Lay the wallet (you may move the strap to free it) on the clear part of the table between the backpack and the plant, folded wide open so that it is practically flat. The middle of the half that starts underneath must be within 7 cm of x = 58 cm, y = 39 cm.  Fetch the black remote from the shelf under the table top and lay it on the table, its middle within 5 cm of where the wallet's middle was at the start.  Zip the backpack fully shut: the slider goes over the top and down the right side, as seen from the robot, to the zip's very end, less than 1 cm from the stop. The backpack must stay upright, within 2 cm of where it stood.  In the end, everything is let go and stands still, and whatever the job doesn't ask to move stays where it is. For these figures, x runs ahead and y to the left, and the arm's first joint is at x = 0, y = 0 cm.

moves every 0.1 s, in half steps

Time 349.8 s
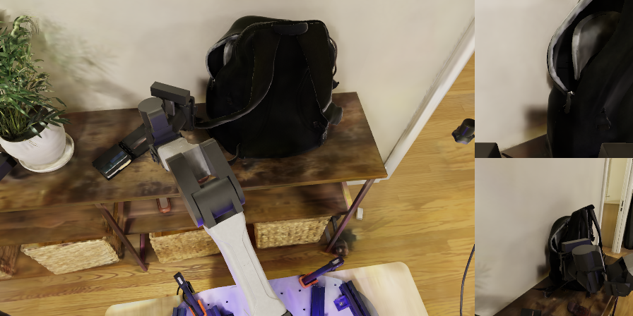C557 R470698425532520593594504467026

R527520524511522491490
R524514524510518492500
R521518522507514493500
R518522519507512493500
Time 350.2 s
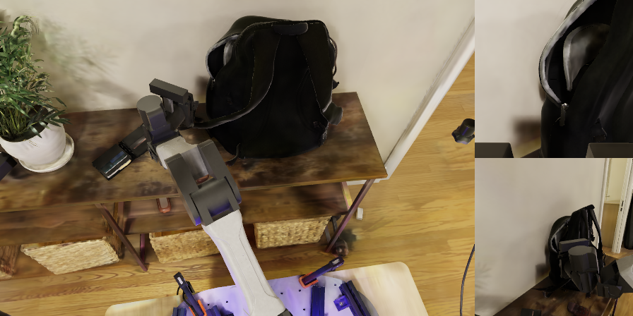C557 R472696428541512591591504459017

R519526517504510493500
R521530519504510493500
R522530517501510493500
R521530513500508494500
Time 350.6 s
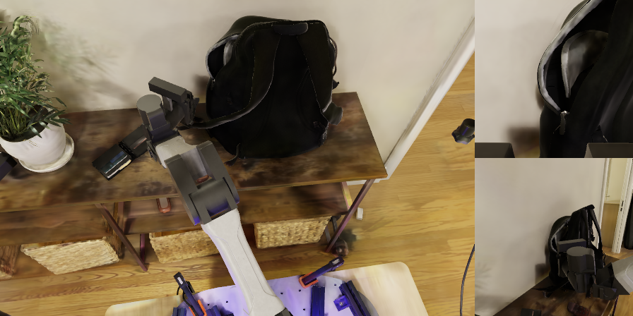C557 R472695430544508590590504456017

R519530509498506496500
R516532506498504496500
R513534506498504496500
R512534505496504496500
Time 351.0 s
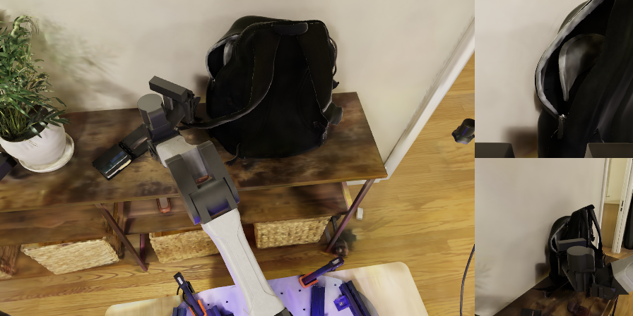C557 R473695431545507589589504455017

R512536505496504496500
R511534502496502496500
R510524501
R506510500
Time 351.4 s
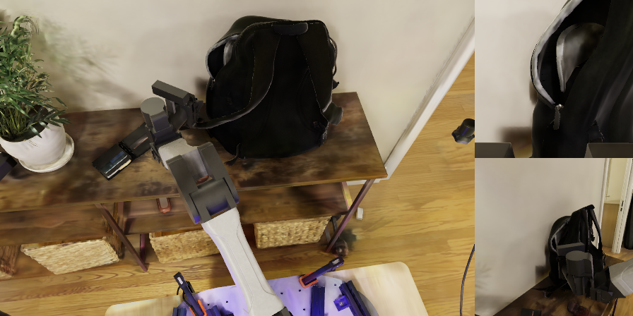C557 R474700431546508588589502454017

hold
R497494500
R496494499
R496496499
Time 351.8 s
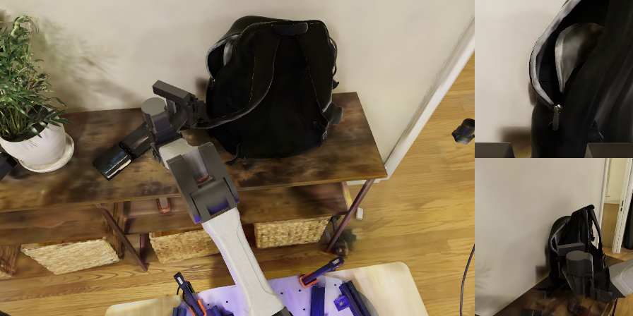C557 R475700431546508588588502453017

R496496499
R497498500
R499498499
R497498500
R497498500
hold
R505504512
R511510526
R516514539
R524526545
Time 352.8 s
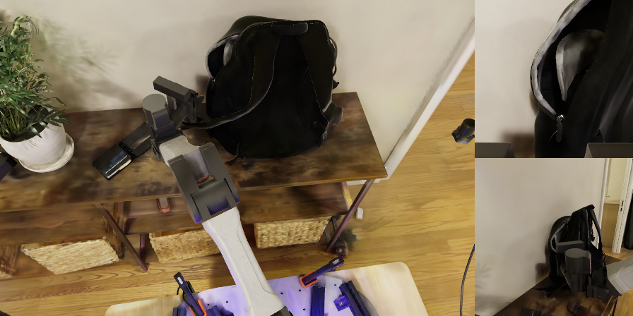C557 R476697435547505588588506453017

R528534541493498496500
R525536536488498495500
R512534522487496494500
R507528519487494494500
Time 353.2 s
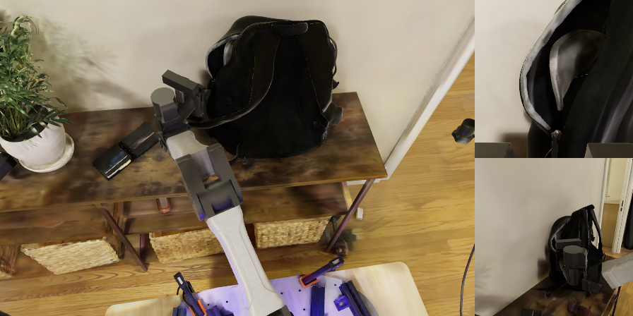C557 R480698440549504587587507451017

R504526517487494494500
R505526518488494495500
R508530512488494495500
R511532512487496494500
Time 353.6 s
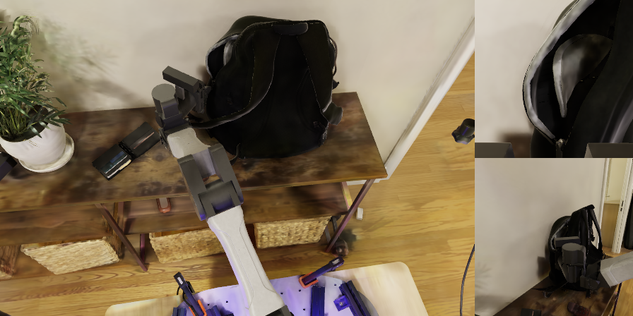C557 R480697442548504587587507452017

R512532514487496494500
R511528518488496495500
R511528515488494495500
R509530511488494495500
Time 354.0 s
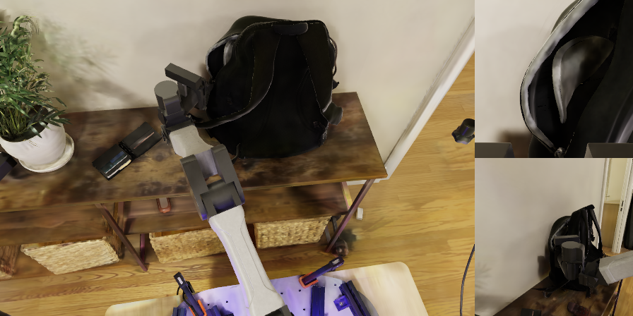C557 R482696444548504587587507452017

R506534505487494494500
R502532504488496495500
R500532503488496495500
R499530501490496496500
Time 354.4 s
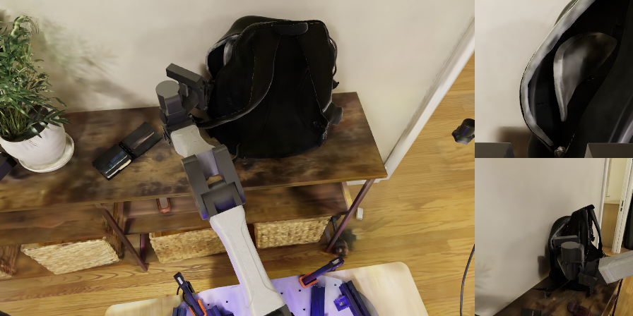C557 R482697445548505588588505452017

R500522500491498498500
R503510500
hold
hold
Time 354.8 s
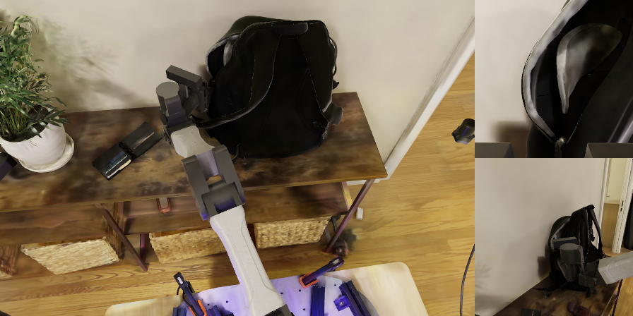C557 R482700445547508588588502453017

hold
R504498501
R506496500503504503500
R506496500501504501483
R506496500501502501483
R501494501504502501492
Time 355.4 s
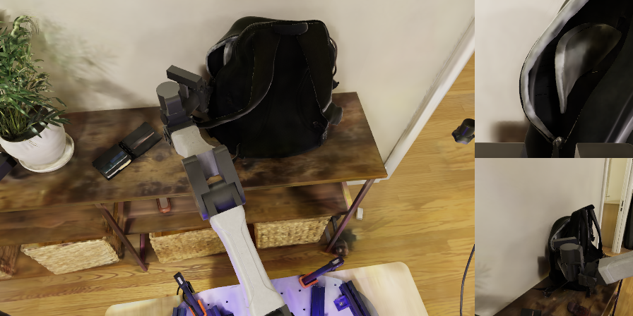C557 R482700444547508588588501453007

R501494501504502501492
R501494501504502501492
R501494501
R501494501
R501494501
R500494503
R500494503
R499494501
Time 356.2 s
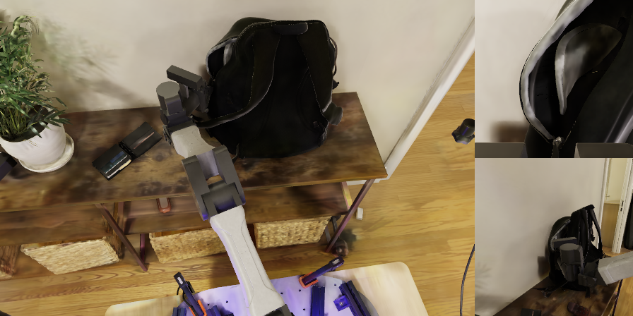C557 R482700445547508588588502452007

R500494500
R500494500
R500494500
R500496500
R500494500
R500496500
R500496500
R500494500
R500496500
R500496500
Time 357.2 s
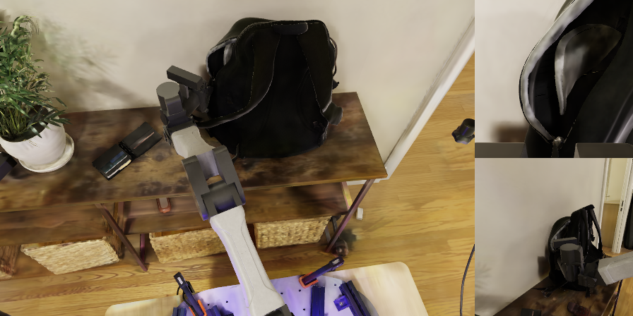C557 R482700445548507588588502452007

R500496500
R500496500
hold
hold
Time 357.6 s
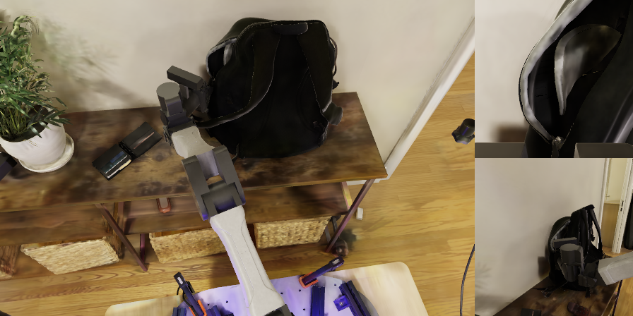C557 R482700445548507588588503452007

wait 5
R496484496
R492474490499498499493
R489464488
R486452485494498497493
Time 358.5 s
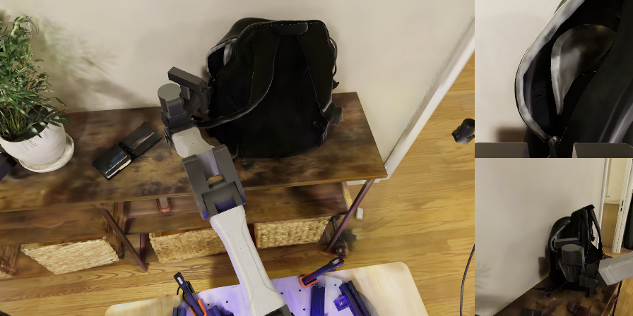C557 R483700444548506588588503452006

R479442484494496497494
R478430483496496496494
R481422483494498495494
R481416483494496492494
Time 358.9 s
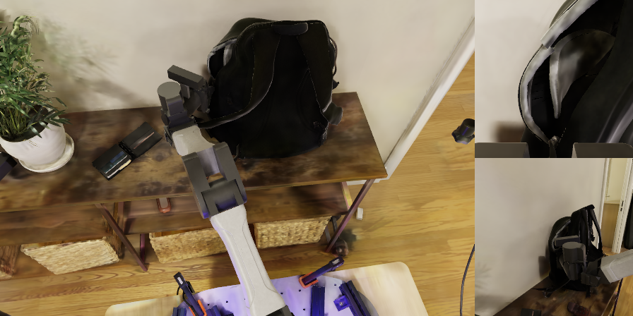C557 R483698443548507588588501452006

R481410483495496490494
R481404483497496489494
R479402484497496489494
R479398484497494489494
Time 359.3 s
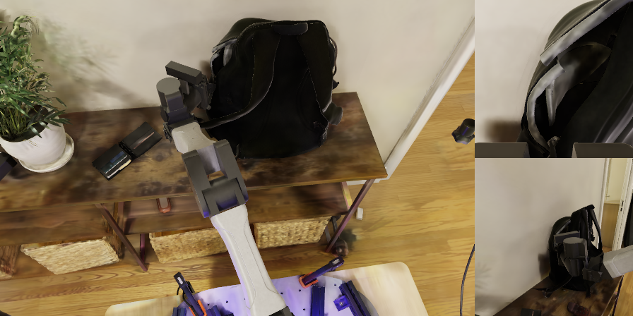C557 R484694441548508587588495452006

R481394485497494489494
R479390487498494490494
R481390488499494489494
R481388488501492490494
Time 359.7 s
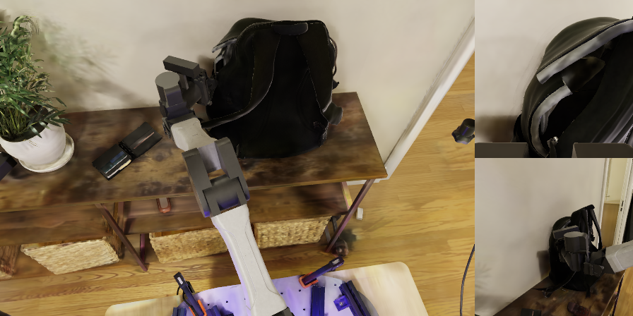C557 R486689440550508586586487452006

R481386488501492490494
R481382491502490491494
R483382492502490491494
R483382492502490491494
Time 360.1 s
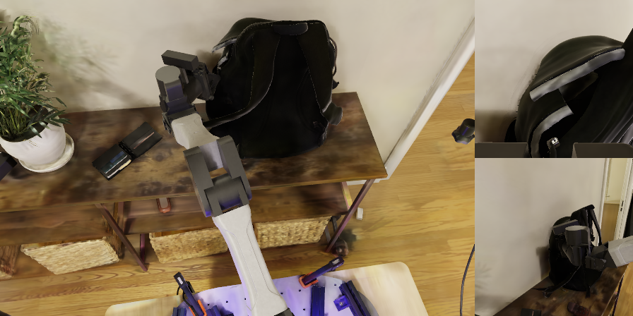C557 R488683440550508586585480452006

R484382494502488491494
R484382494502488491494
R486380495502488491494
R484382497502488491494
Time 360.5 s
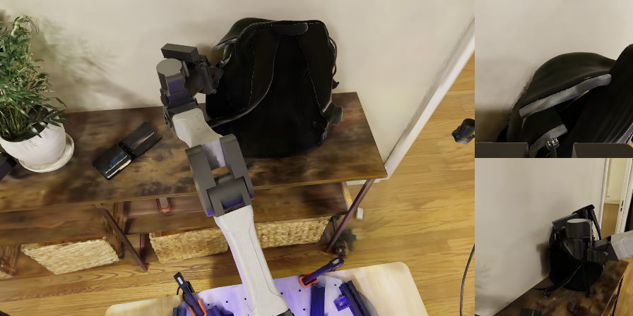C557 R490677439551507586584474452006

R479394497504486496494
R476402497506488500494
R473408497507488501494
R470412497509488502494
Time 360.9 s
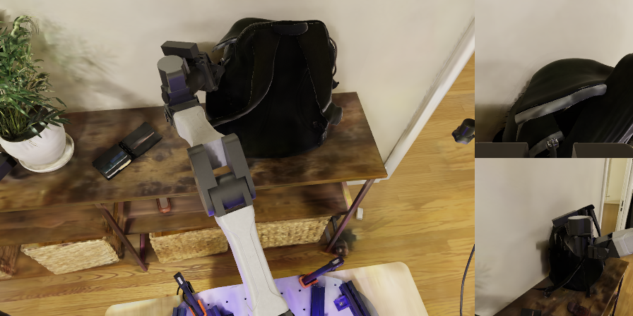C557 R491675439551508586584471453006

R470412497509488502494
R470412497509488502494
R472416499510488504494
R473424500512490505494
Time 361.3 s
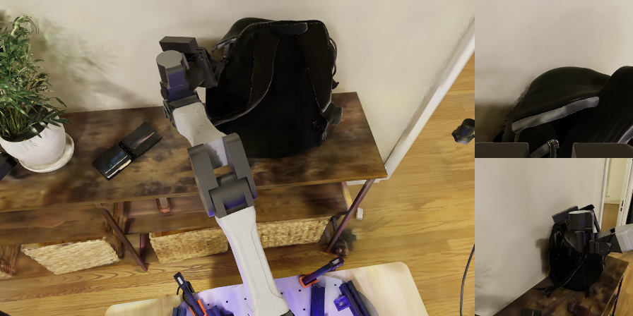C557 R490669439548507587585471455004

R475444501512492505494
R485478502506496503500
R493512499
R494526500
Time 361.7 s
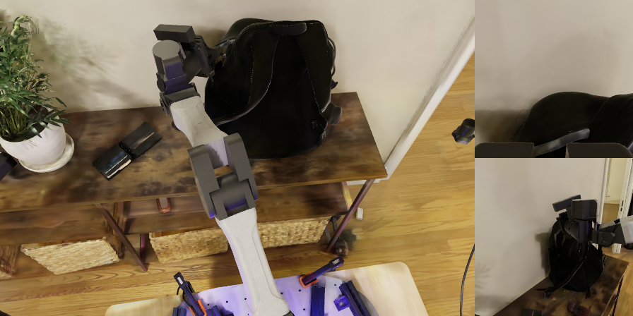C557 R488661439546504589587475457002

R496524499
R496524499
R496524499
R496522499
R496522499
R497522500
R499522499
